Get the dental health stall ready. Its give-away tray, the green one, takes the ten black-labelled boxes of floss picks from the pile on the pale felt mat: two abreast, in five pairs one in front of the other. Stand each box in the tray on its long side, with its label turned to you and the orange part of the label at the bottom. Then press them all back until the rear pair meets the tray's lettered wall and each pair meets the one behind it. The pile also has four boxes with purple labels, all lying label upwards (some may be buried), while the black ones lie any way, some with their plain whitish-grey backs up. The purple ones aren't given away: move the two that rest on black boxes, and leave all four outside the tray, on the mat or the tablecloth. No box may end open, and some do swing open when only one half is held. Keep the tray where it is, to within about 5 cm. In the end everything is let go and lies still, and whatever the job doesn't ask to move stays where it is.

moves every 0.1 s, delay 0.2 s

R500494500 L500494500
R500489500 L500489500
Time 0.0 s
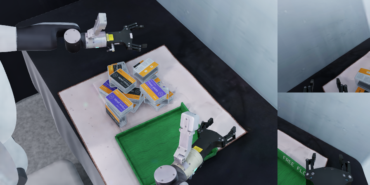C552 R562706378566508574571464440070e463684274 L504706475598507520516536408070e365682442

R499476499 L498476500
R497468498498500501500 L497467499500501502500
R488469495492498503500 L487469494502503509500
R479475492487495505500 L477476489503504515500
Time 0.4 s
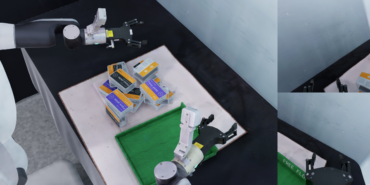C552 R562699378567509574572465440070e464682272 L503700475598509520516536408070e362680444

R464484486478492509500 L461488483504507525500
R454489482472490511500 L450495478504511532500
R445488479468486513500 L440496475505515537500
R441487477465483515500 L435496474505517540500
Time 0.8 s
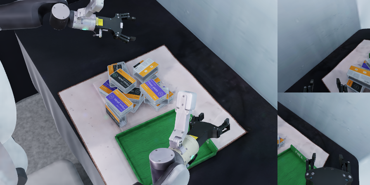C552 R551693374558536574581461456070e467672261 L491694469592537513497539408070e353668453

R444483478468482514500 L439493478505517537500
R450482480471483513500 L447493481503516532500
R463484484478486510500 L461494487502512524500
R475483491485489507500 L474493491501508516500
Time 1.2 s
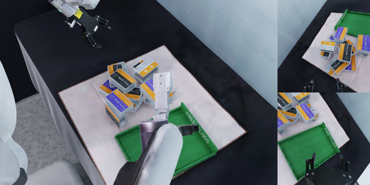C552 R524691364526579555596471497070e478653255 L465695457559581495455528415070e348645464

R486491494491493505500 L486496494500505508500
R495493499496497501500 L496497499500502503500
R499497499
Re502493500
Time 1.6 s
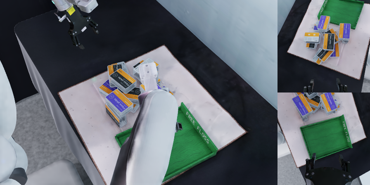C552 R514687360510591540597482515070e486643259 L455693453540591490441517421070e351639467

Re501494499
hold
hold
hold
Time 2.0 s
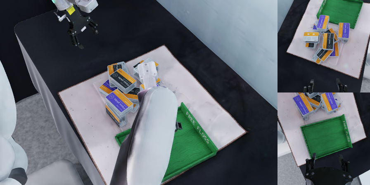C552 R514687360510591539597482515070e487641259 L455693453539591490441517421070e352639468

hold
L505501496
L510502493500501501500
L522504484500504502500
L532505478500505503500
L546505466499507503500
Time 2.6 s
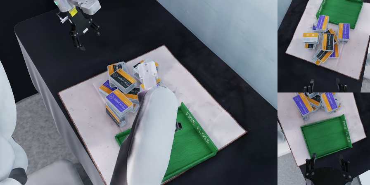C552 R514687360510591539597482516070e487641259 L458694452537592490440516422070e357642468

L555506461499508504500e574501500
L560506457499508505500e580492494
L561506461500508505500
L560506458499509505500
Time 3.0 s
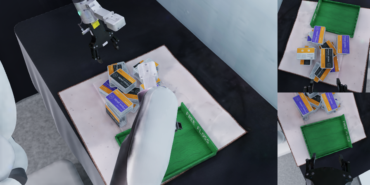C552 R514687360510591539597482516070e487641259 L473698440531594486433511426070e378646469

L559508458499509505500
L552508463499507505500e562482468
L543508469499506504500e551479467
L532510483501504502500
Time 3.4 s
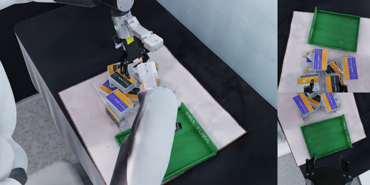C552 R514687360510591539597482516070e487641259 L500702423520596480424503435070e411643459

L521514487500503501500
L510512493
L503508497e505493497
L501504500e502491500
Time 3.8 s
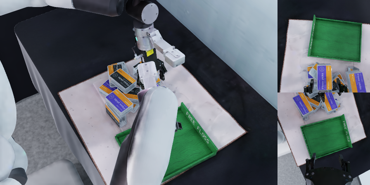C552 R514687360510591539597482516070e487641259 L511706415516596479420500440070e425639450

L501500504
hold
hold
hold
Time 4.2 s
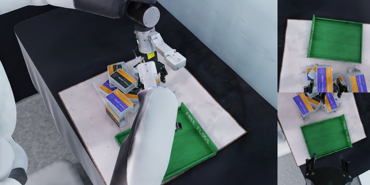C552 R514687360510591539597482516070e487641259 L512708415516596479420500440070e426638449

L500505501
L499510501
L498521501
L499529501
L499525500e502505496
L499517498e503500497
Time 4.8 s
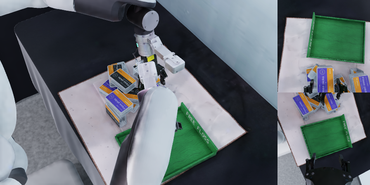C552 R514687360510591539597482516070e487641259 L512711415516596479420500440070e425639449

L500507502501500500460
L500502500500500501460
L500501499500500500460
L500501499500500500460
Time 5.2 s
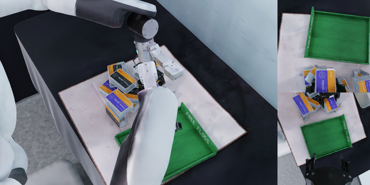C552 R514687360510591539597482516070e487641259 L511719416516597479420500440058e426641448

L499495499500500500460
L499490499500500500460
L499475500
L499464502
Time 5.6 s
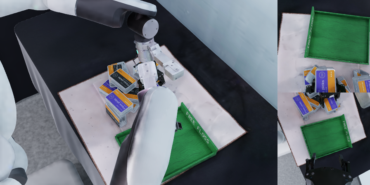C552 R514687360510591539597482516070e487641259 L511718416516597479420500440058e426640448

L496466512e494473513
L491472520e489474517
L483483539
L477491546
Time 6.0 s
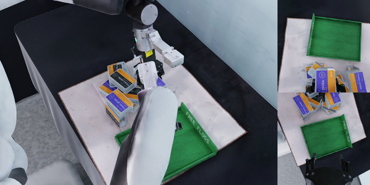C552 R514687360510591539597482516070e487641259 L509706418515596478420499440058e424633452

L471499556
L468501560
L467505563
L467507562e467490517
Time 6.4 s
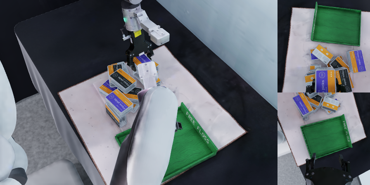C552 R514687360510591539597482516070e487641259 L501703434516596479420500440058e414628461

L466512562e470492514
L467514565
L469524558
L472533552
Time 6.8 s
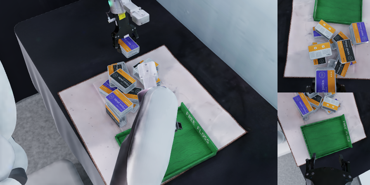C552 R514687360510591539597482516070e487641259 L488706459516596479419500441058e400626468

L477542539
L483545530
L490536514
L495524505
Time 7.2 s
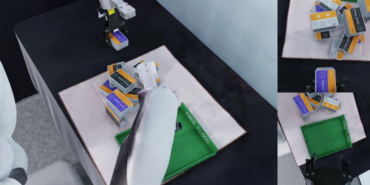C552 R514687360510591539597482516070e487641259 L477718480517596479420501440058e394630470

L499511500e506501498
L500504500e504497499
hold
hold
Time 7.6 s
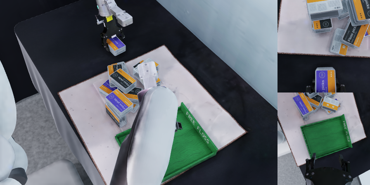C552 R514687360510591539597482516070e487641259 L473729483516597479420500440058e396634469

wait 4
L500504500
L500508500
L499513499
L499515499
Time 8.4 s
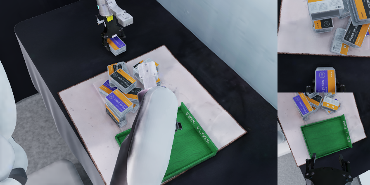C552 R514687360510591539597482516070e487641259 L474729484516597479420500440058e397634468

L499510499500500501514
L499505500500500501513
L499501500500500500511
L498500499
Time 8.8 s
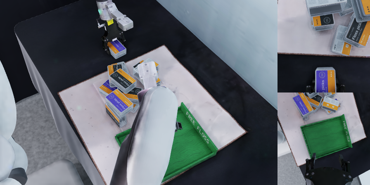C552 R514687360510591539597482516070e487641259 L474733484516597480420500440062e398636467

L498492499
L499484500
L499474497e494481505
L500467494e491477506
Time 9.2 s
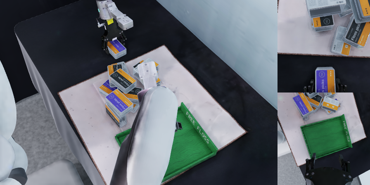C552 R514687360510591539597482516070e487641259 L474732484516597479420500440069e398636468

L502468483499500499500
L503473472498499498500
L505475455497499497500
L507473444496498497500
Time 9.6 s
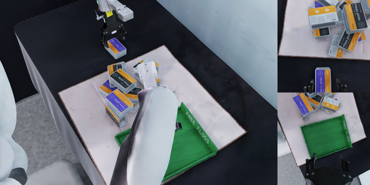C552 R514687360510591539597482516070e487641259 L475720479517596479421500439069e393628470

L507473436496499496500
L507475433496499496500
L506478432495499496500
L507480431495499496500
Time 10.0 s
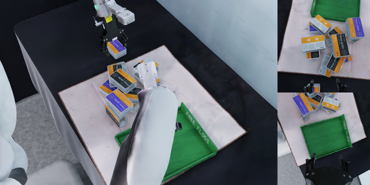C552 R514687360510591539597482516070e487641259 L478711459521594475423501436069e388624471

L506484431496499496500
L506487430496500496500
L505492433495500497500
L505496437495499497500
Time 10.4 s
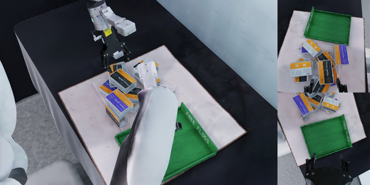C552 R514687360510591539597482516070e487641259 L482702429529591470426502433069e390626471

L503506449496500498500
L501514459497501499500
L499518475
L498517485
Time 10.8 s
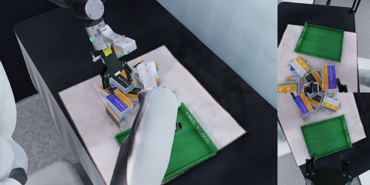C552 R514687360510591539597482516070e487641259 L485701408534588466427502432069e395632469

L498511494
L499505498
L499502500
hold
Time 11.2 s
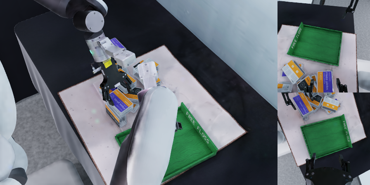C552 R514687360510591539597482516070e487641259 L485707401533587465427501432069e398637467

Le500496501
Le500495501
hold
hold
hold
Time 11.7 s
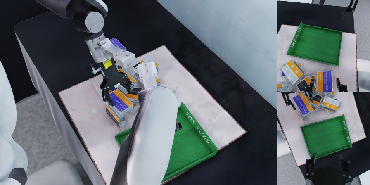C552 R514687360510591539597482516070e487641259 L485707401533587465426501432069e399636467

hold
L500505501499499500500
L500510501
L499522502
L499529501
L498526500
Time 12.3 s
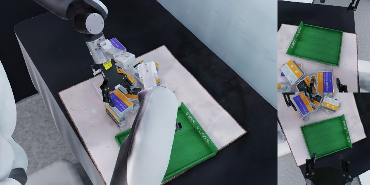C552 R514687360510591539597482516070e487641259 L485710402534587464427500432069e398637467

L498519499
L499510500500500500460
L499504500499500500460
L500501500500500500460
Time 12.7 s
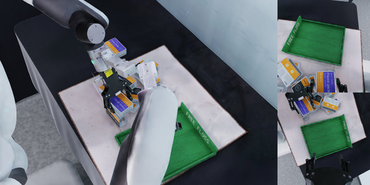C552 R514687360510591539597482516070e487641259 L485718402534587464427500431069e399640466

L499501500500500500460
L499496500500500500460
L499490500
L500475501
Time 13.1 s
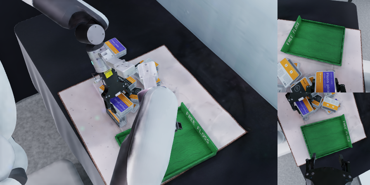C552 R514687360510591539597482516070e487641259 L485719402534587464427500432058e399641466

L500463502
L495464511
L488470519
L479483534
